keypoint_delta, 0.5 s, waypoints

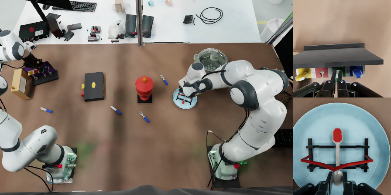R 309 1186 610, 1 100 -1, -94 1 34, 22. L -819 1071 763, 0 100 0, 95 0 30, 6. Camera 1208, 0 90 44, 100 0 0

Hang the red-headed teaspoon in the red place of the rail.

R516481542477500508519499493 L501501503493499484504499512
